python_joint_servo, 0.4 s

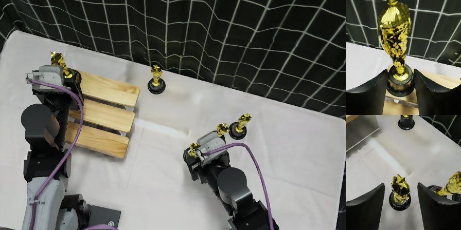R joints 42 52 14 17 0 0, 221 -26 104, 68 64 -36, 68 -73 0, 48. L joints 16 50 20 19 6 0, 317 303 173, 97 17 -19, 18 -98 3, 38. Camera 55 -5 1057, 24 5 -97, 21 -98 0
right.servo_j([0.739, 0.902, 0.237, 0.296, -0.007, 0.001])
right.gripper.move(0.048)
left.servo_j([0.277, 0.874, 0.353, 0.327, 0.106, -0.004])
left.gripper.move(0.038)

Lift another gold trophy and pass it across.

right.gripper.move(0.000)
left.servo_j([0.274, 0.880, 0.345, 0.342, 0.103, -0.005])
left.gripper.move(0.061)
